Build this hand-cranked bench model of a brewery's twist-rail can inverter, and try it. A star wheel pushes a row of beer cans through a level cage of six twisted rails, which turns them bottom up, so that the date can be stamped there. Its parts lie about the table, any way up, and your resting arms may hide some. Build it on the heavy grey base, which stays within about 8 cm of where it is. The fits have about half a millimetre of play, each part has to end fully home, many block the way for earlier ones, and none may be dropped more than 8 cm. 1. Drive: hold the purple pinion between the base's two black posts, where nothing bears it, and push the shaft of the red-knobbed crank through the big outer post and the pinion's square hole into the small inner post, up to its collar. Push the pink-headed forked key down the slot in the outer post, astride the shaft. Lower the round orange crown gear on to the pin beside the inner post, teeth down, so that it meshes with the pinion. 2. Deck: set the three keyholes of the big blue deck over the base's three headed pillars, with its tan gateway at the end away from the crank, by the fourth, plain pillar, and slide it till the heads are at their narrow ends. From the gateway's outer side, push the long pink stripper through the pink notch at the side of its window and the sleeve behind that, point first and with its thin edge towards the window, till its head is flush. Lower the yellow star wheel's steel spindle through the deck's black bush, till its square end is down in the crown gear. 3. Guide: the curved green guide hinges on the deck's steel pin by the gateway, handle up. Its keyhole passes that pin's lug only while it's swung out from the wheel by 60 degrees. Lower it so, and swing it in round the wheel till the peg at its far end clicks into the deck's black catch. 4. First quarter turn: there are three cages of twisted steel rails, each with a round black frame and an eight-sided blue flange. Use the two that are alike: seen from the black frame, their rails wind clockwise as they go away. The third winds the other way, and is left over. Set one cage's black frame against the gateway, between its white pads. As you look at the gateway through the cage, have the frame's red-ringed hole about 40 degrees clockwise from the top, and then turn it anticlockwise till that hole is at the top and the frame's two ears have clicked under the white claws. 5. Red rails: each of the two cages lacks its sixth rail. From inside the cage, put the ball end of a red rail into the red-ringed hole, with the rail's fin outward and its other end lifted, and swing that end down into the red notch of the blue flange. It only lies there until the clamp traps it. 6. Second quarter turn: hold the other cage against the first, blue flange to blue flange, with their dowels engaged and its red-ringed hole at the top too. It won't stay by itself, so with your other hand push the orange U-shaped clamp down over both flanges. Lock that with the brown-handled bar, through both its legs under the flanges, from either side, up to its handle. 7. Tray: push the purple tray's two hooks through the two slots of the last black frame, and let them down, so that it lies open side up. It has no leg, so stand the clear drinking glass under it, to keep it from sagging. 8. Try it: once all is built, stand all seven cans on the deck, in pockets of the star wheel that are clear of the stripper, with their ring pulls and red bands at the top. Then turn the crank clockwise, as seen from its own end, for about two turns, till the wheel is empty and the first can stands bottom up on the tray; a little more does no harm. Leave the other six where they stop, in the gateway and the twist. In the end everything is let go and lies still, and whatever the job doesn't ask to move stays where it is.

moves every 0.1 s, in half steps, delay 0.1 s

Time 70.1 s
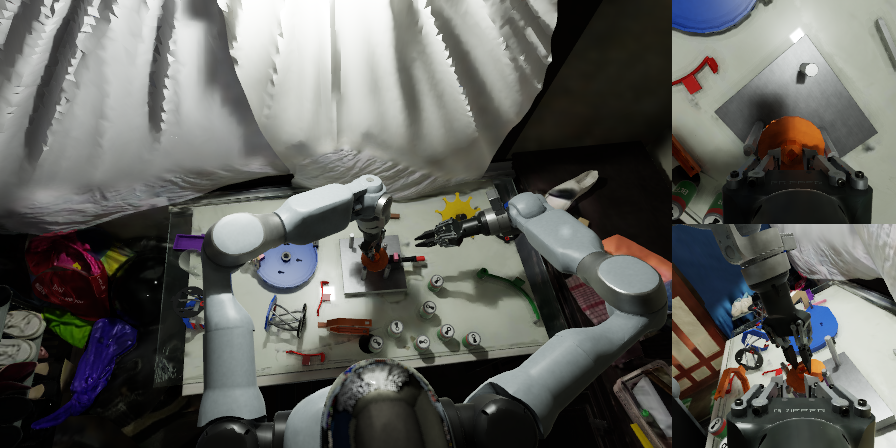C563 R553757362408539491509543590025e637681298 L528786363515598489558500582026e446679323

L499512498
L500500500
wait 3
L499502498500506500490
L497504497500512500490
L497504500500514500490
L497504503500514500490
L500504503501502502490
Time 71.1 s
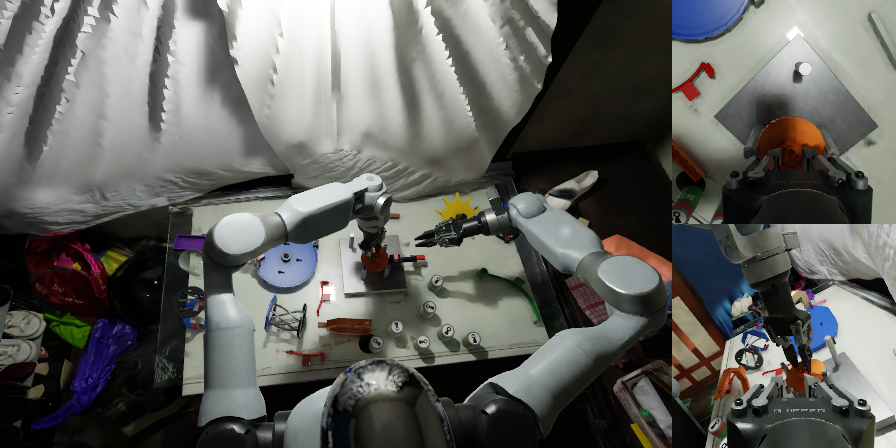C563 R553757362408539491509543590025e637681298 L528786363515598488564500576026e447679323

L501504504501490502490
L503504503500486500490
L503504500502484499490
L503504497502484499490
L503504495502486499490
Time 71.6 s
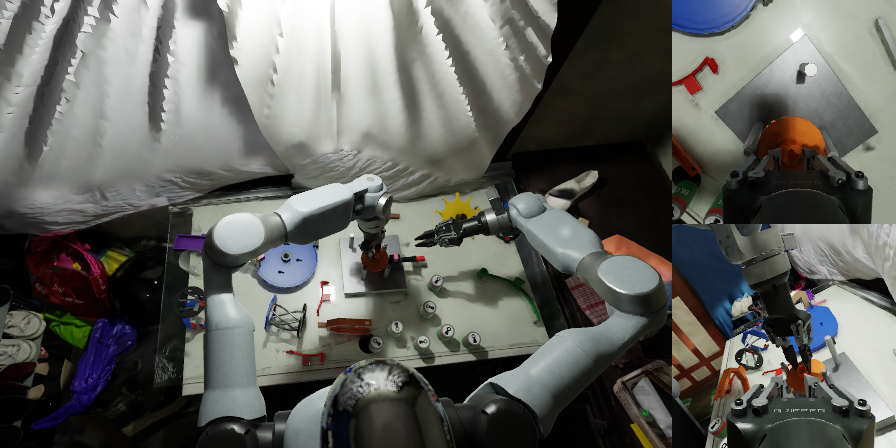C563 R553757362408539491509543590025e637681298 L528786363515598489557500582026e446679323

L500502494500486500490
L498498494499486498490
L497498497499498498490
L496498498500510500490
L500500500500514500490
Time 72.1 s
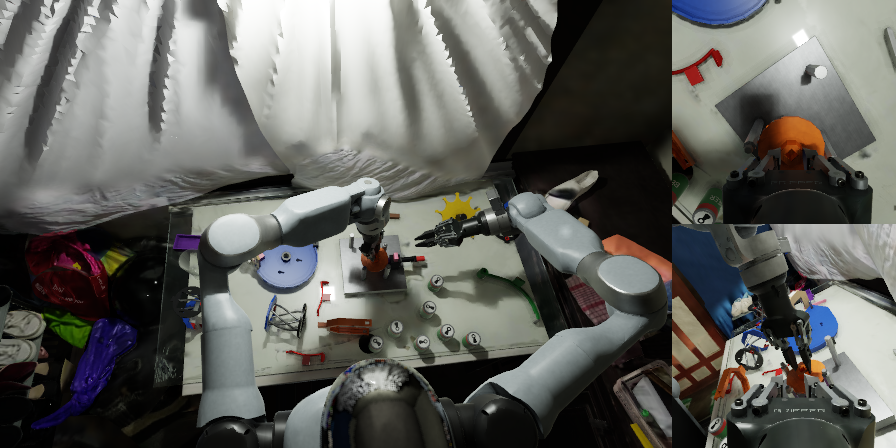C563 R553757362408539491509543590025e637681298 L528787362516598491551499586026e444679323

L501500502498514501490
L500500500498508501490
hold
hold
hold
